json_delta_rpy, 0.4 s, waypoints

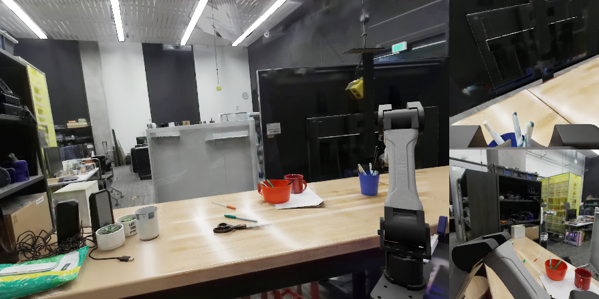R 206 -564 120, 54 -84 -8, -83 -52 -21, 25. Camera -109 558 359, 76 -64 -11, -65 -76 -8

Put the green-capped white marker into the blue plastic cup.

{"arm": {"position": {"x": 16.7, "y": 29.5, "z": 50.0}, "rotation": {"roll": 1.2, "pitch": 1.8, "yaw": 2.9}, "grip": 0.32}}
